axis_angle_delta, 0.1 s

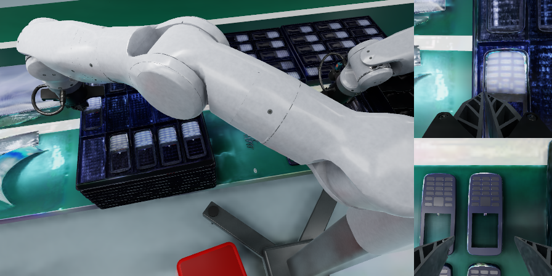R 393 -45 57, 25 0 -97, 0 -100 0, 65. L 403 699 186, 25 16 -95, 4 -99 -16, 2. Camera -125 440 762, 55 -9 -83, -17 -99 -1

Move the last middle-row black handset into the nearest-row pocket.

right position: 0.0 0.0 0.1; gripper: 6.6
left position: -0.5 -0.1 0.1; rotation: -0.25 0.56 -0.79 0.1; gripper: 0.0
